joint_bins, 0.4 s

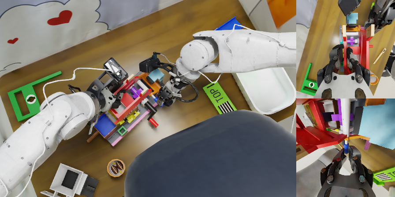R joints 4 -43 -27 -98 40 9 46, 333 -93 112, -18 55 -81, 25 -77 -58, 13. L joints 10 -47 5 -104 20 -8 -34, 412 16 172, 21 -62 -75, -94 -33 0, 8. Camera 179 25 1030, 20 -9 -98, -42 -91 0

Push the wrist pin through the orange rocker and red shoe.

128 124 129 135 129 127 130 0 128 128 128 128 128 128 128 0
